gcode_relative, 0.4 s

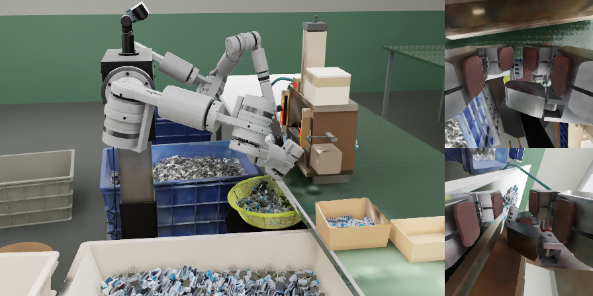R 541 91 82, 19 97 -14, -23 19 95, 51. L 585 74 83, 22 -18 -96, -21 -97 14, 17. Camera 84 -1769 769, 13 93 -34, 99 -14 0

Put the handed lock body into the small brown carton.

T1 G91 G1 X3.5 Y-0.8 Z0.2 A-0.1 B-0.3 C-0.3 S50.7
T2 G91 G1 X0.0 Y0.0 Z0.0 A0.0 B0.0 C0.0 S16.8
